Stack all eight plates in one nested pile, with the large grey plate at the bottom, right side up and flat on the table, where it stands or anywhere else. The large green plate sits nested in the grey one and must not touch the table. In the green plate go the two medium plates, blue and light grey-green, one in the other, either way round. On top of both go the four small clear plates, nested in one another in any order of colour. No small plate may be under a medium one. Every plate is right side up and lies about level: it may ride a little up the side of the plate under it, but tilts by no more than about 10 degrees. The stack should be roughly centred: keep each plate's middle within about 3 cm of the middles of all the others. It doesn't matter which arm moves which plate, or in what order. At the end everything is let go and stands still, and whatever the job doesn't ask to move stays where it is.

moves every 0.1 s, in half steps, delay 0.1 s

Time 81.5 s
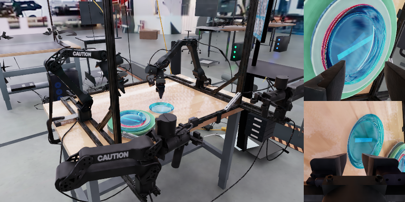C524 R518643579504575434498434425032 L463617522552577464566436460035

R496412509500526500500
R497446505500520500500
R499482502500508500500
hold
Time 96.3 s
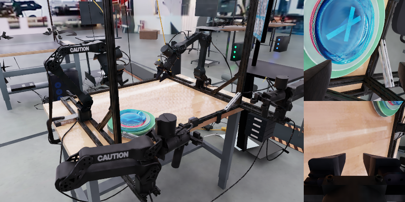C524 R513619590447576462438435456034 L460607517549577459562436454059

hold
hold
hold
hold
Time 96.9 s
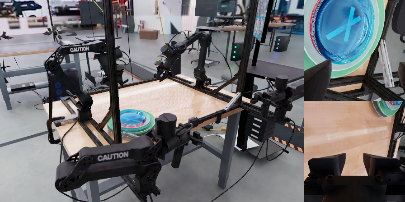C524 R513619590447576462438435456034 L460607517549577459562436454059

done
